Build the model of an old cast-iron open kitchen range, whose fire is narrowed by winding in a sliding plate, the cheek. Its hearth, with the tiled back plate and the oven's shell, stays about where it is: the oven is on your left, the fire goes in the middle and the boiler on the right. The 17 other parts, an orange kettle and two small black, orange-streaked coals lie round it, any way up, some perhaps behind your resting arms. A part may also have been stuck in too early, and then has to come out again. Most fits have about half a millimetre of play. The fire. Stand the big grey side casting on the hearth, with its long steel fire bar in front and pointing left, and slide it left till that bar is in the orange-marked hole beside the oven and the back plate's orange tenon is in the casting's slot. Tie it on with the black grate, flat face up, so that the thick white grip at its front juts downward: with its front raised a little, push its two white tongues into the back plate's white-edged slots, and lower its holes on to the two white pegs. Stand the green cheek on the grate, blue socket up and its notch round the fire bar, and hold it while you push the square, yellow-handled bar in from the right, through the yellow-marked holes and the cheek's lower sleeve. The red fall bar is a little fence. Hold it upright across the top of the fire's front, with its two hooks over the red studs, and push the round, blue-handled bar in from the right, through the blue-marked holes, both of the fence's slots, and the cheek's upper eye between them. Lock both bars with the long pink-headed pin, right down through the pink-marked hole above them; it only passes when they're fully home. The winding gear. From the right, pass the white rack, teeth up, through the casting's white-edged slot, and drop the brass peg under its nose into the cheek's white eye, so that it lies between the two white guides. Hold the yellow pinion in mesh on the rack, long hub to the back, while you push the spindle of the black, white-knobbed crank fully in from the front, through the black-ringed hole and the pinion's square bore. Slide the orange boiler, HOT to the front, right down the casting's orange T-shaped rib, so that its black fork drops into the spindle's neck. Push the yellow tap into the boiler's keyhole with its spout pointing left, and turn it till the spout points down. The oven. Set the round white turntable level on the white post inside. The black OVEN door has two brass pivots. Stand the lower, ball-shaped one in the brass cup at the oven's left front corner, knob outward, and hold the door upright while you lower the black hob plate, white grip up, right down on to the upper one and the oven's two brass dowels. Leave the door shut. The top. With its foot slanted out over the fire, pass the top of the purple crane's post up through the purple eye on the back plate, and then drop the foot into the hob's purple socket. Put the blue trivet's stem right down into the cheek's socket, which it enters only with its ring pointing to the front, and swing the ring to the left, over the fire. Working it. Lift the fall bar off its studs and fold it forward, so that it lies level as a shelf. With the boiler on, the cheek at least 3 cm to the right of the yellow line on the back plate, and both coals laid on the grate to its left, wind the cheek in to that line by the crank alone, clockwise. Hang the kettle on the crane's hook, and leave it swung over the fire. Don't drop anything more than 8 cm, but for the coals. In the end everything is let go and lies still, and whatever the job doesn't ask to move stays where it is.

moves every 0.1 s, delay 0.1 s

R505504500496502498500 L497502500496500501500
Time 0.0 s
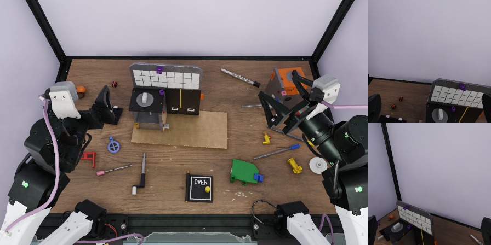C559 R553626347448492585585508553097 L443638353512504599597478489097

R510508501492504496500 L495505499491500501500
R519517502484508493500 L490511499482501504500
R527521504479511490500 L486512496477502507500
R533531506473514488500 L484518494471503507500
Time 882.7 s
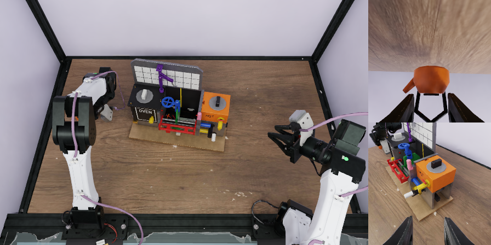C559 R565681348434537565570500571028 L399734395429571499503502400031

L499501495
L499501495
L499501495
L499501495
L499501495
L499502495
L499501495
L499501497
L499500498
hold
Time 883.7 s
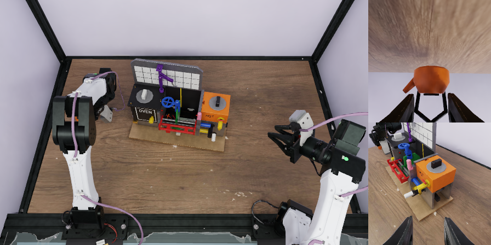C559 R565681348434537565570500571028 L399734394429571498503501400031

L499500498
L499503499
L499507499
L500510500
L500512500
L500510502
L500509503502500500490
L500508505504500500490
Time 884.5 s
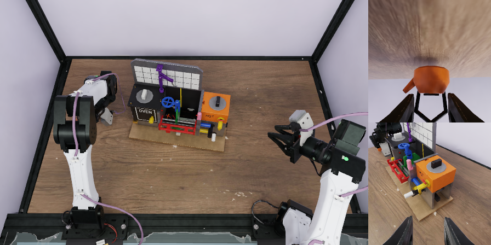C559 R565681348434537565570500571028 L399737393429570496503497400031

L500507505504500500490
L500505505503500500490
L500502506503500500490
L500501505
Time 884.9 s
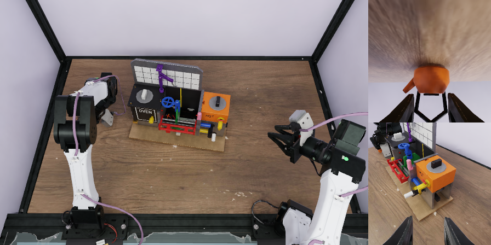C559 R565681348434537565570500571028 L399739393429570497503498400031

L500501505
L500501505
L500500505
L500500504
L500500504
L500500504
L500500504
L500500504
L500500504
L500500503
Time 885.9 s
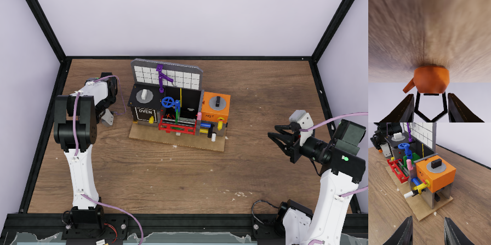C559 R565681348434537565570500571028 L399739393429570498503499400031

hold
hold
hold
L500499500500500500514
L501499500500500500514
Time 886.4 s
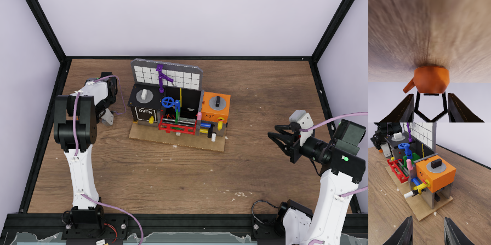C559 R565681348434537565570500571028 L399739394429570498503500400031

L505487503503499500514
L509475507505499499500
L522465506507498497500
L535455505509497496500
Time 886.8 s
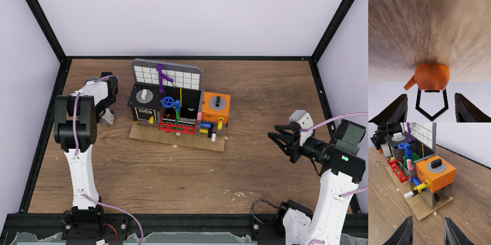C559 R565681348434537565570500571028 L400738394429570498503500400044

L529466497516489492500
L517479489523481488500
L505489487529475485500
L502496488532473483500
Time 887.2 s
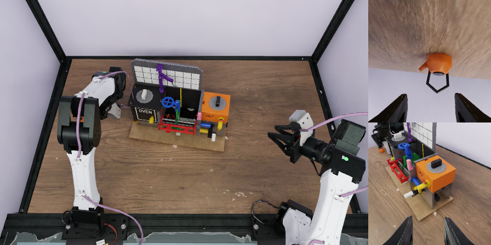C559 R565681348434537565570500571028 L407732394431572502509511401044

L503498495536473482518
L506497500538473482518
L507494504540473481511
L507492507542472481500
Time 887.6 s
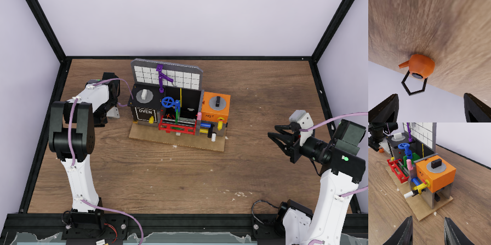C559 R565681348434537565570500571028 L407735389438579505532532411062

L506492508542472481500
L506492508542472481500
L506491510543472481500
L506490510543472481500
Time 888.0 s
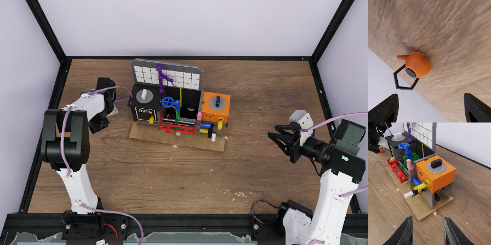C559 R565681348434537565570500571028 L408736387445582517556551434062

L506489511544472480500
L505488512544473480500
L505487513544473481500
L506485514544473482500
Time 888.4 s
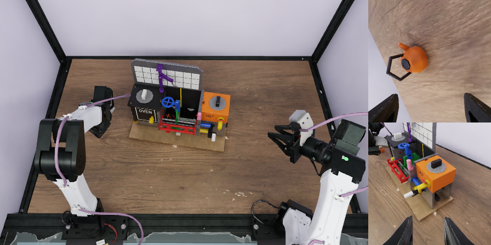C559 R565681348434537565570500571028 L408737384449581529574558467062

L506485515545473482500
L506484514545473481500
L504483513546473482500
L505480514546473482500
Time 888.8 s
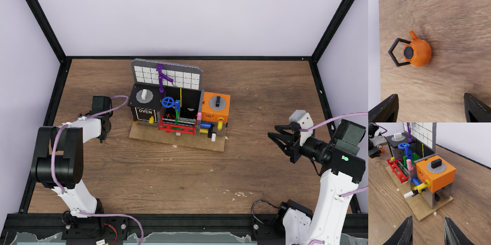C559 R565681348434537565570500571028 L408739383450576541585553505062

L505480514546474483500
L505479514546474483500
L504481513546473483500
L504481512546473483500
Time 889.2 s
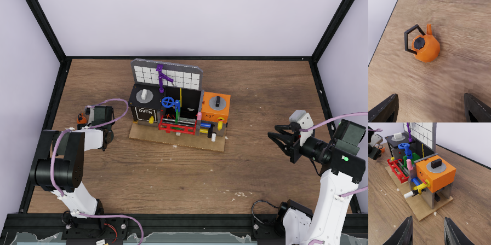C559 R565681348434537565570500571028 L409740382447568551584537539062

L502482514542476485500
L499485514538479486500
L494489521529485489500
L490490527523491491500
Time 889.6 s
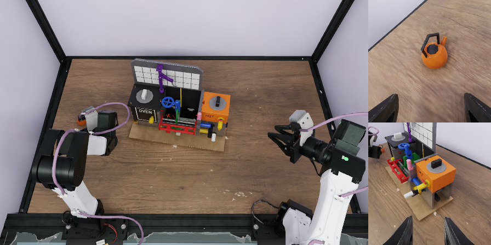C559 R565681348434537565570500571028 L408739383442556558576512564062

L491493523516495494500
L492493518512497496500
L497489517511498496500
L500488516510499496500
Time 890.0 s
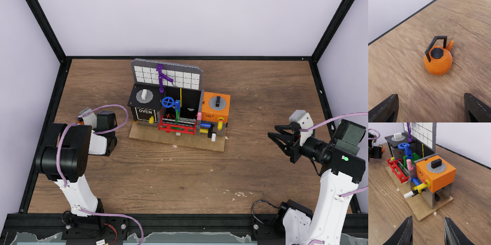C559 R565681348434537565570500571028 L406741384440554559572506569062

L501488515510500497500
L501488515510500497500
L501488515509500497500
L500489513508499497500
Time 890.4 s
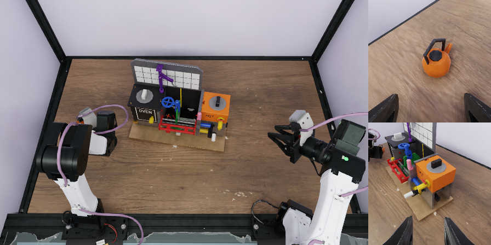C559 R565681348434537565570500571028 L406741385440553560572505569062

L500489512508500497500
L500489512508500497500
L500489512508500497500
L500489512508500497500
L500490512507500497500
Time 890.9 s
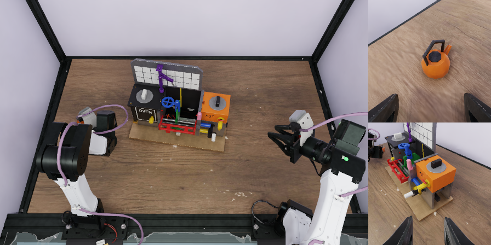C559 R565681348434537565570500571028 L406741385440552560572504569062

L501491511507500497500
L501491510506500497500
L501492510506500497500
L502492510506500497500
L502492510506500497500
L502492510506500497500
L501492510506500497500
L501492510506500497500
L502492510505500497500
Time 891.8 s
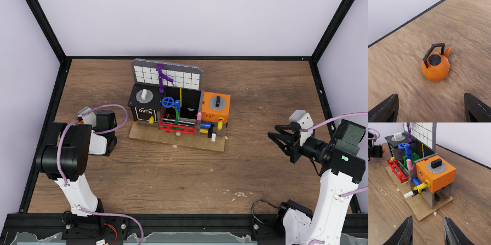C559 R565681348434537565570500571028 L406740386439552561572503569062

L501493509505500497500
L501493509505500497500
L501495507504500497500
L501495507504500498500
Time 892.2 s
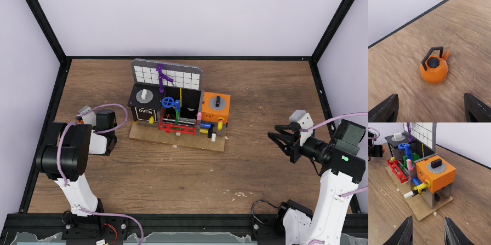C559 R565681348434537565570500571028 L406740387440551561572502570062

L502495507504501498500
L502495507504501498500
L501495507504501498500
L501495506503501498500
L501496506503501498500
L501496506503501498500
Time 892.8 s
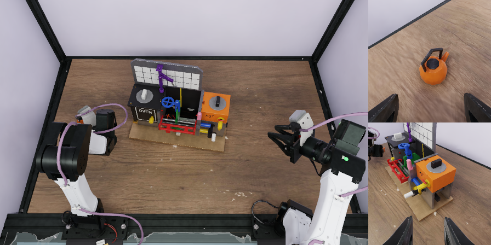C559 R565681348434537565570500571028 L406740387440551561572501570062

L502496506503501498500
L502496506503501498500
L502496506503501498500
L502496506503501498500
L502496506503501498500
L501496506503501498500
L501496505502500498500
L500496504
L500497503
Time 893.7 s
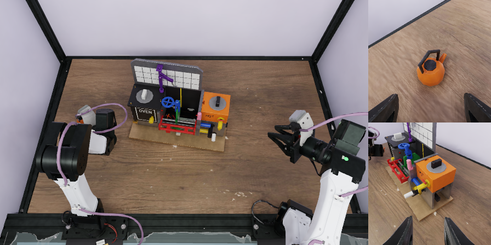C559 R565681348434537565570500571028 L406739388440550563572500569062

hold
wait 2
L497501502
L495503504499501500500
L489507507498503500500
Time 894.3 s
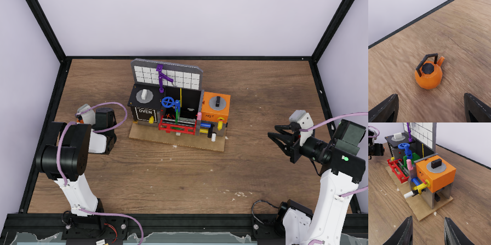C559 R565681348434537565570500571028 L406738389441550563572498569062

L486511509497505500500
L490509509498505501500
L493506511499505501500
L496503513500505502500
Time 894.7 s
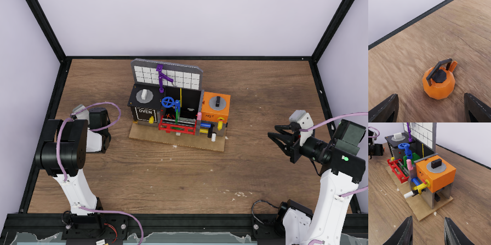C559 R565681348434537565570500571028 L401742390441553562572498570062

L494503514500505502500
L495503511500504502500
L496503509500504502500
L497502509500503502500
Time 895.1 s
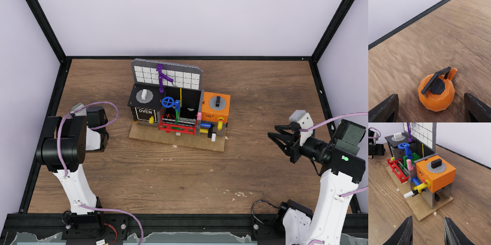C559 R565681348434537565570500571028 L399743392443553563573498568062

L496502509500503502500
L497501508
L497502507
L498502507
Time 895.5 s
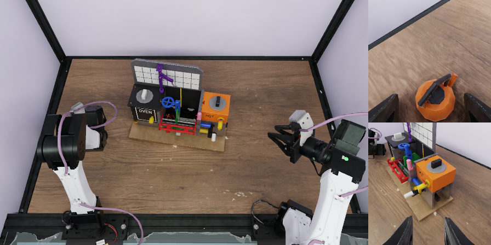C559 R565681348434537565570500571028 L398744394443553563574498567062

L498502506
L499501504
L500499503
L500499502
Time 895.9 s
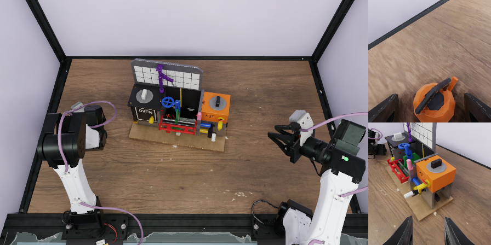C559 R565681348434537565570500571028 L397745395444553564574498567062

L500500502
L500499502
L500499502
L500500502
L500499502
L500499502
L500499502
L500500502
L500500502
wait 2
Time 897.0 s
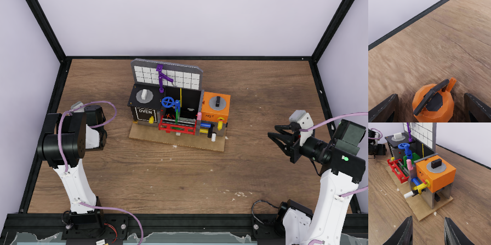C559 R565681348434537565570500571028 L397745395444552564575498567062

hold
L500500501499501501460
L500499501500500501460
L500492500500500500460
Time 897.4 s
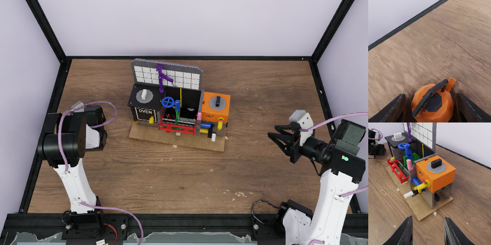C559 R565681348434537565570500571028 L397745396444552564575499566042

L500486499500500500464
L501464499500500500464
L502441498500500500464
L519427493501501500490
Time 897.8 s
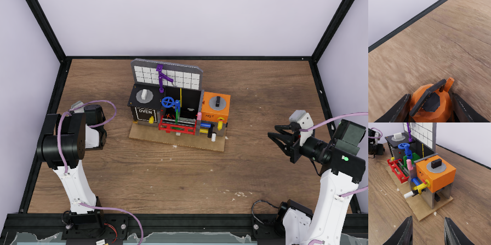C559 R565681348434537565570500571028 L398742395444553564575500566037

L535429486500502499490
L553451471495504499490
L565469461491506498490
L564475455491505498490
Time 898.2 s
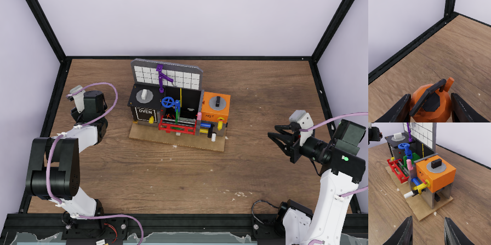C559 R565681348434537565570500571028 L409718395449548571579495561037

L560472453492503499490
L557467453494502499490
L556465454495502500490
L556467457495502502490
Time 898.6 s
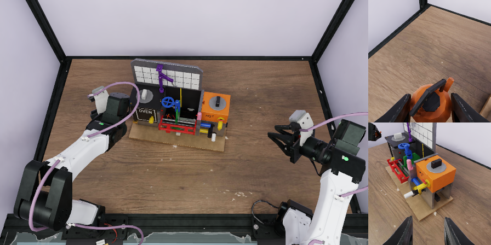C559 R565681348434537565570500571028 L432707385460553575586495550037

L556469460495502503490
L558473471497502505490
L558478480498502506490
L559485490499502507490
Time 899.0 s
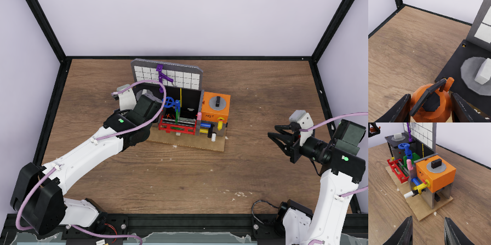C559 R565681348434537565570500571028 L457695378470554578592493540037

L560486496500503507490
L563484501502504506490
L565483503503505506490
L566483504503506507490
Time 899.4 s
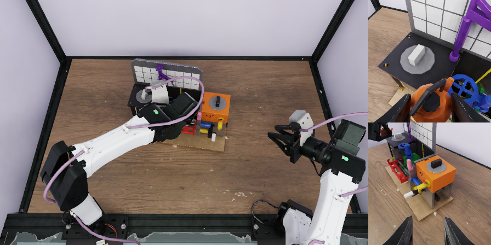C559 R565681348434537565570500571028 L482691380477554581595495531037

L567484504503507508490
L540499511502504507490
L513514519501501507490
L489520520500499508490
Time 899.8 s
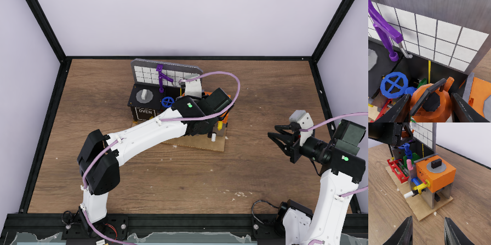C559 R565681348434537565570500571028 L504689384484552584597494522037

L484518521500499506490
L487512515501499504490
L494505509501500502490
L498503503
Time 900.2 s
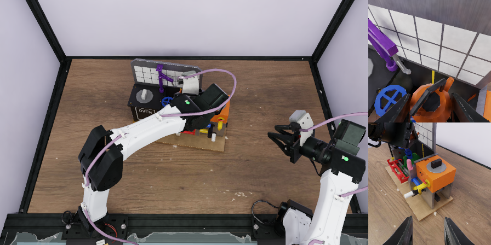C559 R565681348434537565570500571028 L501692390481551584597496524037

L498504500
L496505499
L495505498499499503490
L495506497499499503490
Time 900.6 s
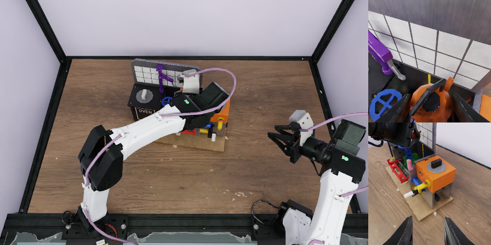C559 R565681348434537565570500571028 L502691391483550585597495523037

L495506497499499503490
L495506497499499503490
L495506497498499503490
L494506497498499503490
L494506497498499503490
L495506497498499503490
L495506497498499503490
L495506497498499503490
L495506497498499503490
L495506497498499503490
L495506497498499503490
L495505497499499503490
L496504498
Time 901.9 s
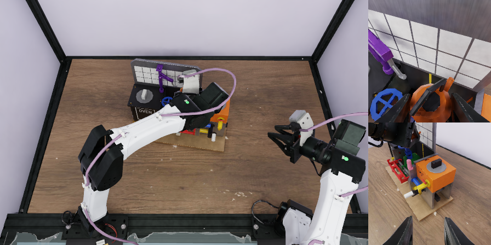C559 R565681348434537565570500571028 L502692391482551584597496523037

L497503499
L497501499
L498501499
L498501499
L498500499
L498500499
L498500499
L496502501
L493503503
L492504504500500501490
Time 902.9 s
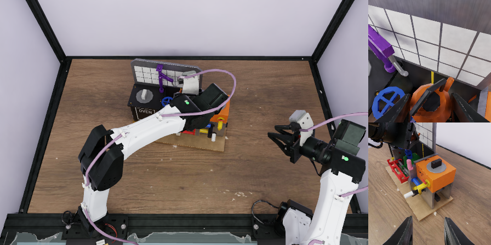C559 R565681348434537565570500571028 L501693391481551584597498523037

L492501507
L493497507
L495494507
L495492506502502498490
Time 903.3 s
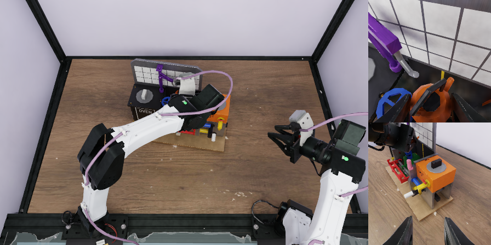C559 R565681348434537565570500571028 L497697392478552583597502524037

L494490506502502497490
L495490504502502497490
L496487503502502496490
L497484503503502496490
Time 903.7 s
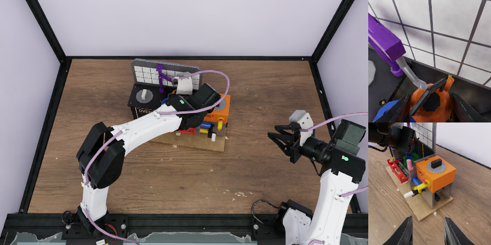C559 R565681348434537565570500571028 L495699394477553582597504525037

L498481503504502495490
L496480503504502495490
L495480504504502495490
L496479503504502495490
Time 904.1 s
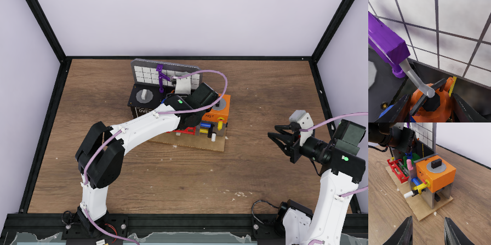C559 R565681348434537565570500571028 L494700395477553582597504525037

L499479502504502495490
L501480501504502495490
L502481500504502495490
L502481500504502495490
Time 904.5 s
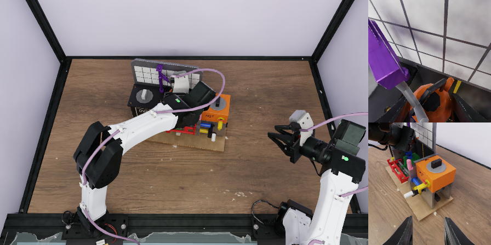C559 R565681348434537565570500571028 L492699396477553581597504524037

L502481500504502495490
L502481500504502495490
L502481500504501495490
L502481500504501495490
L502482500504501495490
L502485500504501496490
L502486500503501496490
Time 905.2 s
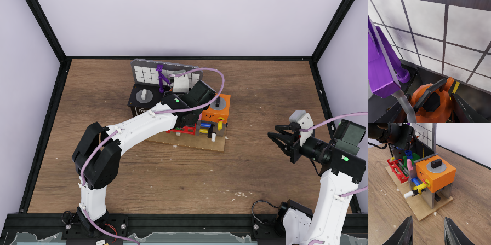C559 R565681348434537565570500571028 L493698396478553582597503524037

L501486500503501496490
L501487500503501497490
L501487500503501497490
L501487500503501497490
L501487500503501497490
L501488500503501497490
L501489500503501497490
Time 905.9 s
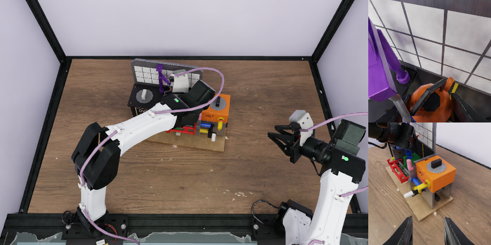C559 R565681348434537565570500571028 L493697396479552583597502524037

L501492500502501498490
L501494500
L501494500
L501494500
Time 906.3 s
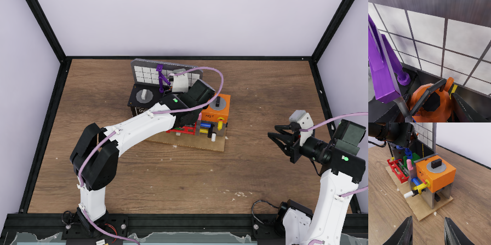C559 R565681348434537565570500571028 L493696396479552583597501523037

L501494500
L501494500
L501494500
L508493497501500496490
L515492495500501494490
L517495493500500495490
L516496493501498497490
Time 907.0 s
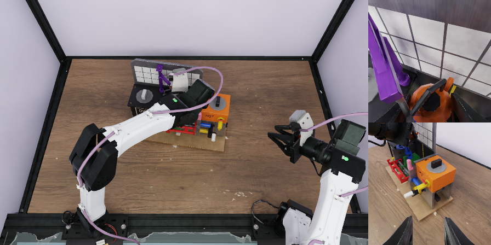C559 R565681348434537565570500571028 L493695396480552583597499523037

L518499491
L520502490
L516502487500506500490
L513502483500512500490
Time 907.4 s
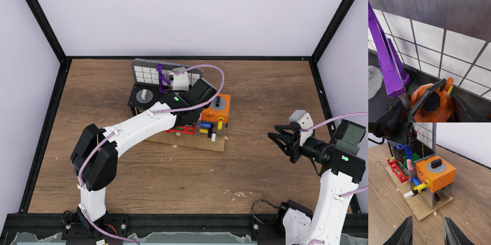C559 R565681348434537565570500571028 L494694395479552583597497526037

L512503482499515499490
L512501482499516499490
L514498487500515499490
L510499490500514500490
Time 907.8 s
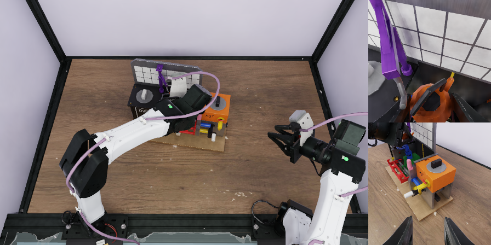C559 R565681348434537565570500571028 L493694390487552584599497516037

L508498491500513500490
L506499496500510500490
L504500501500506500490
L504502504500504500490
